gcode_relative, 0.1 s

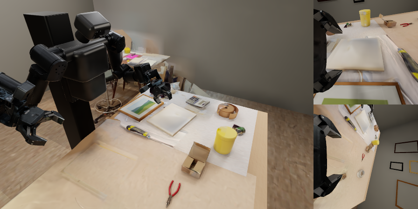R 258 -435 282, 76 31 -57, 39 -92 2, 107. L 395 201 82, 60 -15 -79, -76 21 -62, 107. Camera 780 -718 720, -37 75 -55, 90 44 0

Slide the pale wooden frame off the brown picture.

T2 G91 G1 X-4.3 Y1.7 Z9.4 A-0.2 B-1.2 C0.3 S106.6
